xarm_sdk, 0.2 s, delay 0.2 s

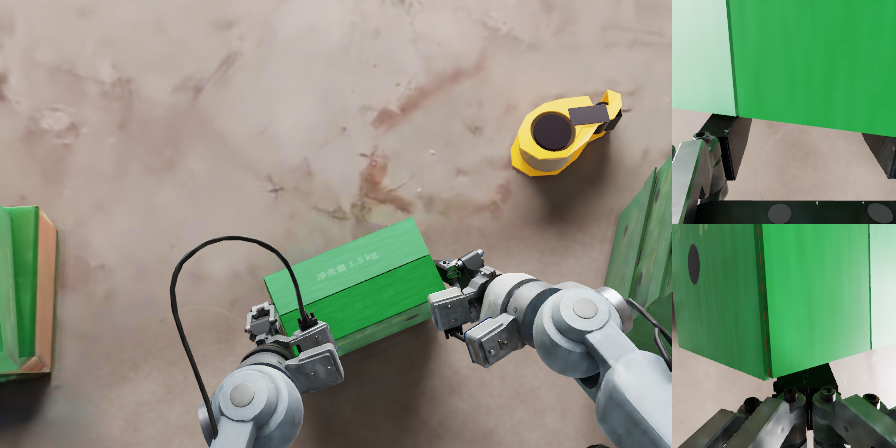R 423 -180 97, 60 28 -75, 77 6 64, 0. L 409 45 84, 46 -18 -87, -89 -7 -45, 60. Camera 114 63 1441, 29 -10 -95, -32 -95 0
right.set_servo_cartesian([423.4, -179.9, 96.7, 139.4, -10.1, 103.1])
right.set_gripper_position(0)
left.set_servo_cartesian([408.6, 44.7, 83.9, -152.5, -10.9, -90.9])
left.set_gripper_position(499)

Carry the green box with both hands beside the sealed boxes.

right.set_servo_cartesian([445.3, -130.4, 132.4, 137.7, -13.8, 106.2])
right.set_gripper_position(4)
left.set_servo_cartesian([434.8, 36.3, 124.6, -151.3, -13.6, -93.7])
left.set_gripper_position(505)
